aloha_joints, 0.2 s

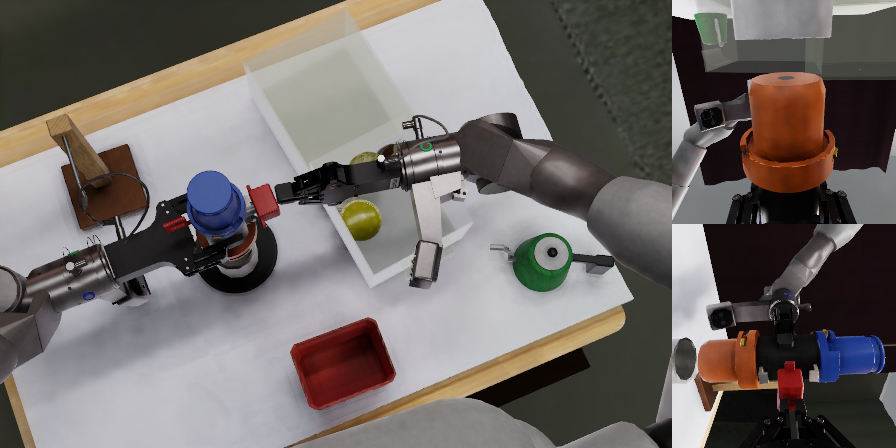R joints 29 39 -61 -61 -77 -45 -51, 407 -54 185, 20 98 -1, 4 0 100, 5. L joints -47 29 91 -47 105 42 67, 405 20 182, 0 -100 0, 100 0 0, 48. Camera 97 9 1214, 24 -10 -97, -39 -92 0
[-0.827, 0.508, 1.587, -0.814, 1.830, 0.732, 1.172, 0.68, 0.500, 0.682, -1.065, -1.066, -1.343, -0.791, -0.885, 0.07]

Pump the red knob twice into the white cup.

[-0.827, 0.508, 1.587, -0.814, 1.830, 0.733, 1.173, 0.48, 0.504, 0.700, -1.067, -1.055, -1.352, -0.799, -0.906, 0.08]
